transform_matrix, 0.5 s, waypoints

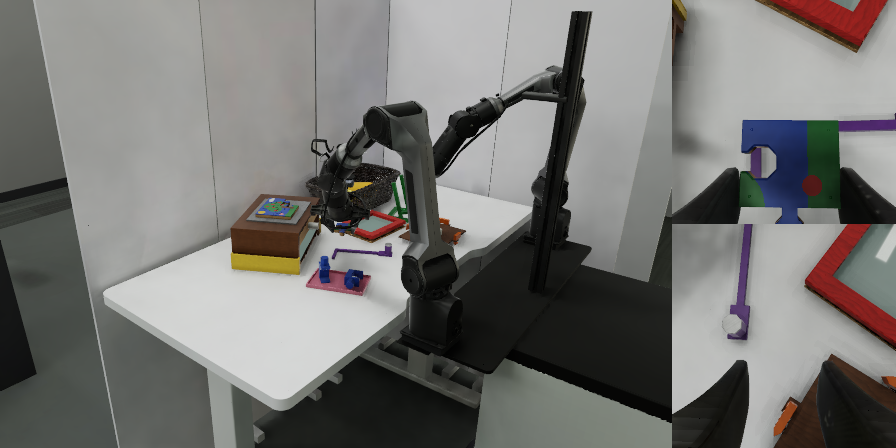R 271 -67 156, 41 34 -84, 55 -83 -7, 33. L 360 107 91, 26 -52 -81, -89 -46 1, 45. Camera -441 1112 636, 59 -71 -38, -77 -64 1
right matrix: 0.726 0.549 0.414 0.271 0.435 -0.833 0.342 -0.067 0.533 -0.068 -0.844 0.156; gripper: 0.033
left matrix: 0.380 -0.887 0.263 0.360 -0.720 -0.462 -0.519 0.107 0.581 0.008 -0.814 0.091; gripper: 0.045

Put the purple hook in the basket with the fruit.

right matrix: 0.778 0.504 0.375 0.270 0.443 -0.864 0.241 -0.015 0.445 -0.021 -0.895 0.089; gripper: 0.034
left matrix: 0.368 -0.890 0.269 0.424 -0.708 -0.456 -0.539 0.110 0.602 0.008 -0.798 0.143; gripper: 0.038
